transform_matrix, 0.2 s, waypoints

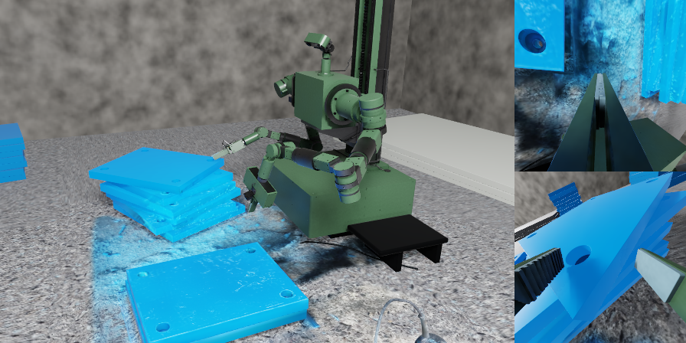R 397 -394 245, 93 1 -37, -11 -94 -31, 86. L 415 227 227, 14 -36 -92, 21 -90 39, 0. Camera 938 1742 965, -32 -88 -34, -94 34 0
right matrix: 0.350 -0.112 0.930 0.397 -0.329 -0.944 0.010 -0.394 0.877 -0.310 -0.367 0.245; gripper: 0.086
left matrix: 0.968 0.207 0.143 0.415 0.246 -0.898 -0.365 0.227 0.053 0.388 -0.920 0.227; gripper: 0.000

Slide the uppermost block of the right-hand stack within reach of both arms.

right matrix: 0.349 -0.112 0.930 0.398 -0.329 -0.944 0.010 -0.394 0.877 -0.309 -0.367 0.245
left matrix: 0.961 0.232 0.152 0.420 0.273 -0.889 -0.369 0.216 0.049 0.396 -0.917 0.235
